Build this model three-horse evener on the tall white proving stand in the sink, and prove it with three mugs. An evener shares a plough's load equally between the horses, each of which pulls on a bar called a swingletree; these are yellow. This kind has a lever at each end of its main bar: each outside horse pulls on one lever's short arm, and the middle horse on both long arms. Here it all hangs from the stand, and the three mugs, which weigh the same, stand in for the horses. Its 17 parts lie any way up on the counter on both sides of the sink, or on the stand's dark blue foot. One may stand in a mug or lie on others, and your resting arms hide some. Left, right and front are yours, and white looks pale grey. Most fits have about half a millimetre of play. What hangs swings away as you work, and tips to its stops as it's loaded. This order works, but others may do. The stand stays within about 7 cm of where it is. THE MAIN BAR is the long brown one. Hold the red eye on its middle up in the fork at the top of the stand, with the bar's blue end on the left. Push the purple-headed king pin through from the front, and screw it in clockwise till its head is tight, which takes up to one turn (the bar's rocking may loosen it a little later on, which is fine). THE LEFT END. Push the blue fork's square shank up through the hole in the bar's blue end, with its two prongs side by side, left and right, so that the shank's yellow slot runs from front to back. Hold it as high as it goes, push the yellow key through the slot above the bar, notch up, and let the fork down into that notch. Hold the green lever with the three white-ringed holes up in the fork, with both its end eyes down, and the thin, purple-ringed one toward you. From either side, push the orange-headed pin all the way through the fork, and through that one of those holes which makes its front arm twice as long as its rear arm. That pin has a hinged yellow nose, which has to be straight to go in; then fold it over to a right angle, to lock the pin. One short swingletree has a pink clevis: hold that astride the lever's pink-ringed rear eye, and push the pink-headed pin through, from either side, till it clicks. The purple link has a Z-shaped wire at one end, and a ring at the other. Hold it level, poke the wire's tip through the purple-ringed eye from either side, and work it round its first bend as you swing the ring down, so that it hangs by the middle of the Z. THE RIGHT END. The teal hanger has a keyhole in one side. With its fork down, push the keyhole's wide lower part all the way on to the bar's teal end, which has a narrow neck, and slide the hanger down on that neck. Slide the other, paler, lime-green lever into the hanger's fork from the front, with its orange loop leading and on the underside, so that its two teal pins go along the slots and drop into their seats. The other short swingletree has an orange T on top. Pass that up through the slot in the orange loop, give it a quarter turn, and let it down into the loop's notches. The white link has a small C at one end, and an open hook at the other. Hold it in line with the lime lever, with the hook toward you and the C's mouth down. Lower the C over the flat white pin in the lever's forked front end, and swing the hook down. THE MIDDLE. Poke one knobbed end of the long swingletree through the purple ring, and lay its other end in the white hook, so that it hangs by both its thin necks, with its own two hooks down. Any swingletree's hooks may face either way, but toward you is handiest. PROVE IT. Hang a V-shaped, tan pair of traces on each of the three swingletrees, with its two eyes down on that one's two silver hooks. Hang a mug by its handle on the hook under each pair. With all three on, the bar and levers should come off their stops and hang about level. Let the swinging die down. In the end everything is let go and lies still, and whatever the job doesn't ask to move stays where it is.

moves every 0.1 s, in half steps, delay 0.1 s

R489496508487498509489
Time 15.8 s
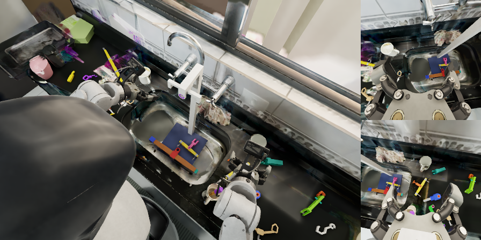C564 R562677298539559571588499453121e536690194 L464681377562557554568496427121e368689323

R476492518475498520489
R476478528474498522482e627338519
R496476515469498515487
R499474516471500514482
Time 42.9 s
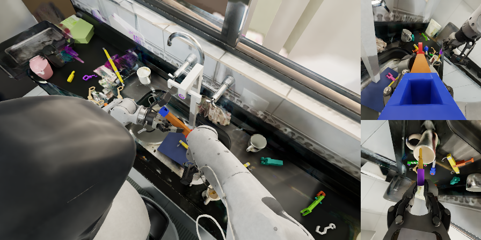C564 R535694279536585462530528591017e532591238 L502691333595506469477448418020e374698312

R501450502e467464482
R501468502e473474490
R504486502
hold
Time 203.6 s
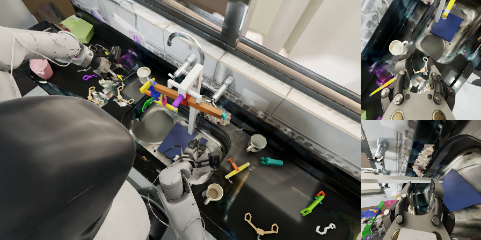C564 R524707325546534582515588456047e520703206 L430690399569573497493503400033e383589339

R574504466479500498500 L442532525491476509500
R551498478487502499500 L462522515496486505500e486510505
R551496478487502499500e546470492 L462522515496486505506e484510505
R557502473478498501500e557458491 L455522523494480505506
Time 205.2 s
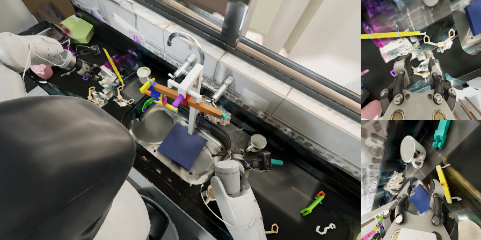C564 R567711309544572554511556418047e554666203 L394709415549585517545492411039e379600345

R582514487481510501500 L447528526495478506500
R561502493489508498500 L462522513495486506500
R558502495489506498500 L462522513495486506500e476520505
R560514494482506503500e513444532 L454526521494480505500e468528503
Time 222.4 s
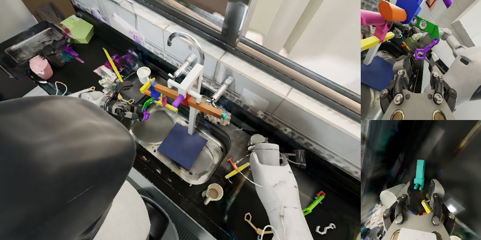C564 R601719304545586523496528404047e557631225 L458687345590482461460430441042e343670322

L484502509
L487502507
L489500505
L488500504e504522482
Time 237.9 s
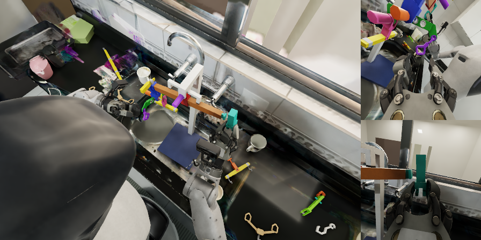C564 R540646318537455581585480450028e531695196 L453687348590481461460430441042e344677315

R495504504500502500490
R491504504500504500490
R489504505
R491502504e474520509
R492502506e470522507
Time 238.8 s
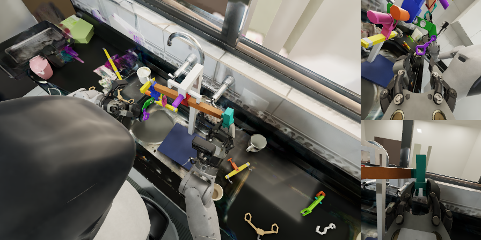C564 R537648320539455581584480449028e526699198 L453687348590481461460430441042e344677315

R497500502e484512505
hold
hold
hold
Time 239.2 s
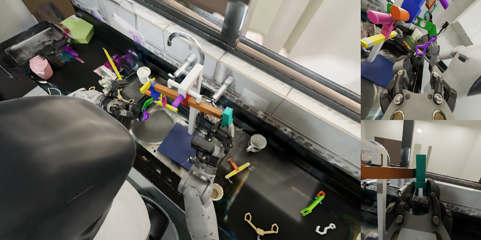C564 R537648320539455581584480449028e524701199 L453687348590481461460430441042e344677315

hold
R495502504
R492502506
R489504508500498503490
R490502507
R495506504e484510502
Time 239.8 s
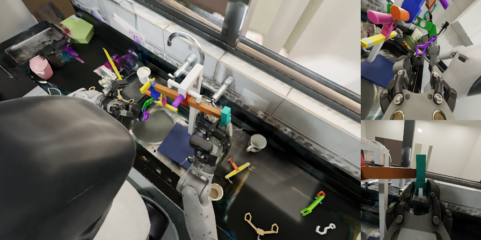C564 R535648321538456581584481450028e523701200 L453687348590481461460430441042e344677315

R500508500e483508497
R502512499
R503512500
R503512500
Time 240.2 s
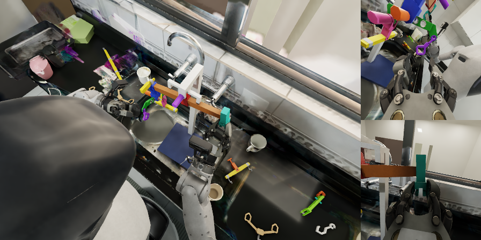C564 R535650321538456581584481450028e521702199 L453687348590481461460430441042e344677315

R502514499
R503516498
R503516498
R503516498
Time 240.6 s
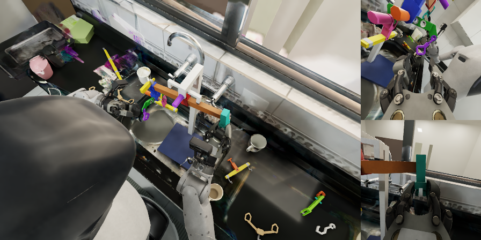C564 R535652321538456581584481450028e520703199 L453687348590481461460430441042e344677315

R502514499
R503510500e490504497
R502506499e490504497
R502504499
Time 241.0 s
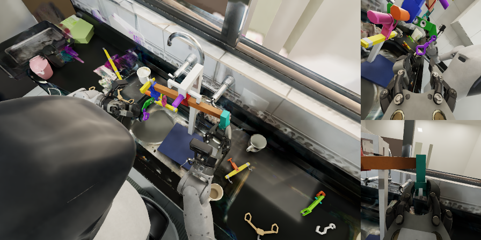C564 R536654321538456581584481450028e519703198 L453687348590481461460430441042e344677315

hold
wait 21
R500500500500500500514
R500500500500500500511
R500500500500500500509
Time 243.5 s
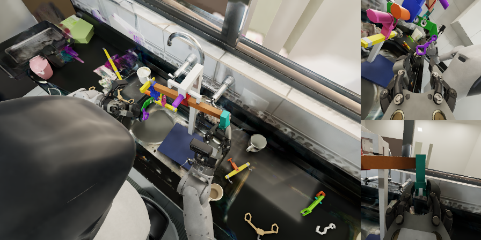C564 R536654320539456581584481449033e518703197 L453687348590481461460430441042e344677315

R494500502
R494498502
R494498502
R496498501
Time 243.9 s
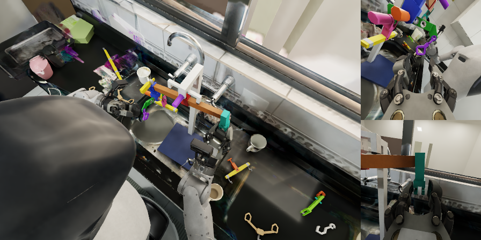C564 R536654321539456581584481449038e518703197 L453687348590481461460430441042e344677315

hold
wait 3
R493508487
R487514475
R487520472
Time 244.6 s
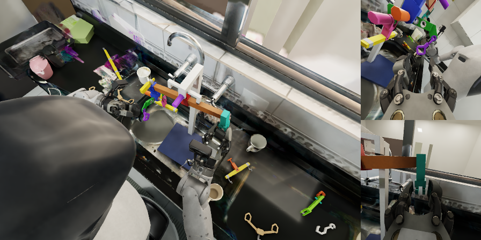C564 R535655319538455581584481450038e518703196 L453687348590481461460430441042e344677315

R489518478
R493516483
R494512485
R495510486e483502483
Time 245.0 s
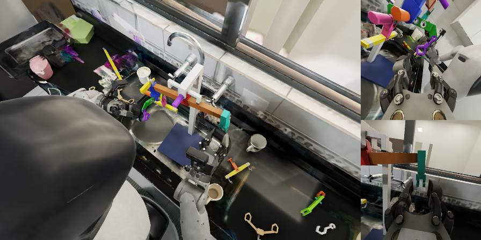C564 R533657315538456581584481450038e517703191 L453687348590481461460430441042e344677315

R496508488e482504486
R496510488
R496508488
R499506491
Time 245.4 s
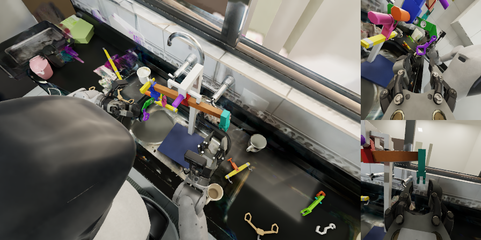C564 R531659313538456581584481450038e514703189 L453687348590481461460430441042e344677315

R501504494
R502502496
hold
hold
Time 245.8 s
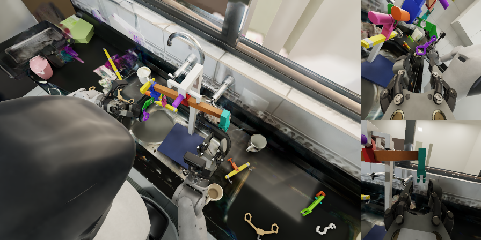C564 R531659312538456581585481450038e514703188 L453687348590481461460430441042e344677315

hold
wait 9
R517512490490494490500 L493500515509496513500
R536524479479488478500 L488500528518490524500
R548530470473488473500 L483494535522488526500e483490487
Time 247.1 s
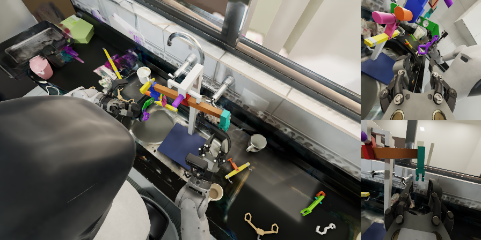C564 R533661311534458584585476454038e517699184 L453688350592489463466430438042e343676315

R546532472472486471500 L482496533520488525500e489498485
R544532473472486471500 L483494535522488524500
R549534472472486471500 L483496535522488526500
R546534472473486473500e540418456 L483496535520488528500
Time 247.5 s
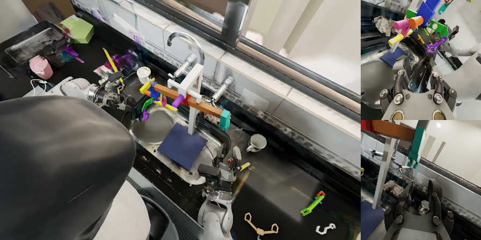C564 R542666306517470594582453469038e530684171 L449688358595512471486435425042e340673313

R549534472473488473500e536418464 L483496535522488526500e490484500
R549534472471488474500 L485496533522490526500e494488502
R549536472470486472500 L485494533520490525500
R548536470472486471500 L485494533522488526500
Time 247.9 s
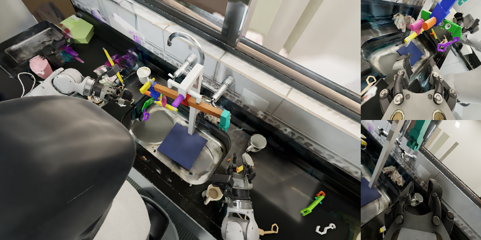C564 R551672300503486599574434488038e538666165 L445689365592534483505446416042e338669314

R549536469473486473500 L482496533520488528500
R548536470471486474500e525420504 L483496532520490528500
R547538473470486472500e506462498 L485496533522490526500
R548540470471486474500 L485496533522490526500
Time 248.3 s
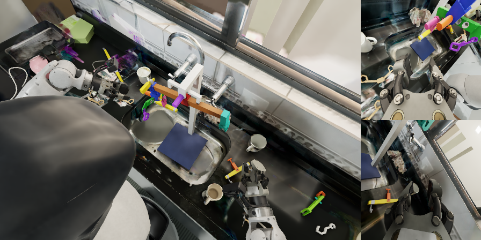C564 R560678295491505599560420510038e544650164 L441688373584554498522461411042e336664316

R552536470472488476500 L483496532520490528500
R555530470475490476500 L483496532520490528500
R553528471477488475500 L485496533522490526500
R553530471474488474500 L485496533522488526500
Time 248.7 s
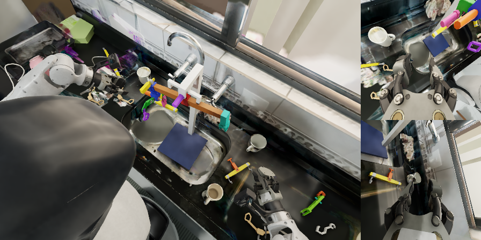C564 R568685289484527595542415531038e544647165 L437688381572568513536480409042e336659320

R552532472473488473500 L485496533520488528500
R550528471474488474500 L493496517512496516500
R550528471474486474500 L500498503504502505500
R552528472474486474500
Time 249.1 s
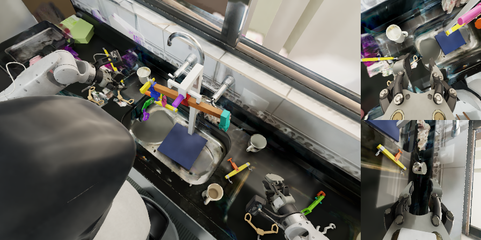C564 R577692284482547586523416550038e548641169 L434687386560576525543495410042e336653323

R550532471473486473500e518468532
R549534469471486474500e514476529
R549532469472488476500
R550532471474488474500
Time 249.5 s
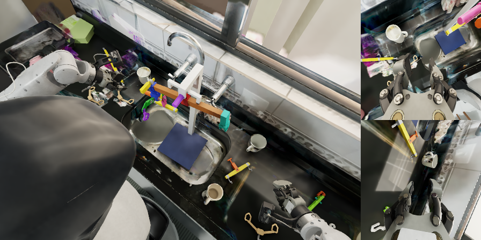C564 R587698278484565574501425566038e551634175 L434687386560576525543495410042e336653323

R549530472474486474500
R549532469472486476496
R549532469472486476500
R549532469474486474500
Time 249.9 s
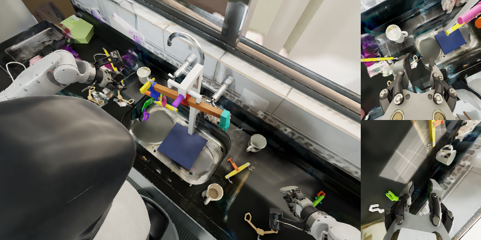C564 R596704272490580559481440578036e554628183 L434687386560576525543495410042e336653323

R548532468474486474500
R548532468471488474500
R549532469471488474500
R548530470474486474500
